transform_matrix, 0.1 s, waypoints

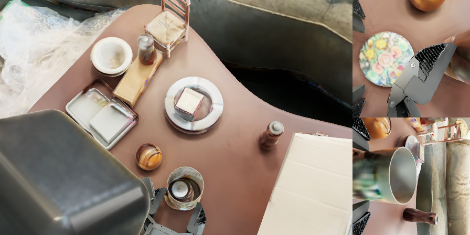R 259 -45 54, 94 8 -33, 9 -100 0, 81. L 148 84 12, 8 -9 -99, -75 -67 0, 82. Camera 86 -119 1135, 30 16 -94, 48 -88 0
right matrix: 0.325 0.086 0.942 0.259 0.025 -0.996 0.083 -0.045 0.945 -0.004 -0.326 0.054; gripper: 0.081
left matrix: 0.661 -0.746 0.080 0.148 -0.740 -0.666 -0.094 0.084 0.123 0.003 -0.992 0.012; gripper: 0.082

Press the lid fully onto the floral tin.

right matrix: 0.332 0.087 0.939 0.257 0.043 -0.996 0.077 -0.046 0.942 0.015 -0.335 0.050; gripper: 0.065
left matrix: 0.660 -0.747 0.080 0.150 -0.741 -0.665 -0.094 0.080 0.124 0.003 -0.992 0.000
